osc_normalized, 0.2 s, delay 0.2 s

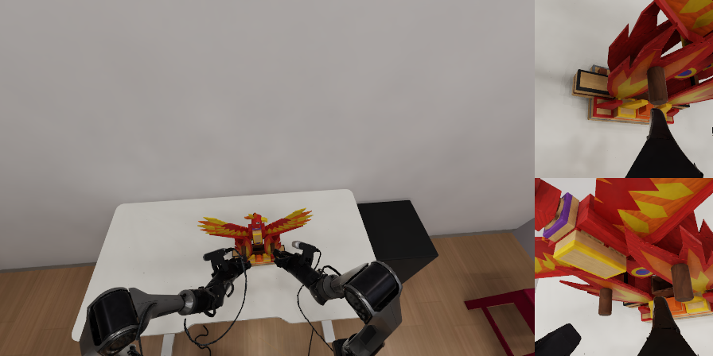R 302 -122 195, 73 47 -51, 4 -76 -64, 38. L 292 27 195, 71 -33 -62, 1 -88 47, 38. Camera -61 -56 1073, 63 -4 -77, -8 -100 -1

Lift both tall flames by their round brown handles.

[-0.003, -0.001, -0.005, -0.004, 0.003, 0.007, 0.23, 0.001, -0.002, -0.003, 0.000, 0.000, 0.000, 0.23]
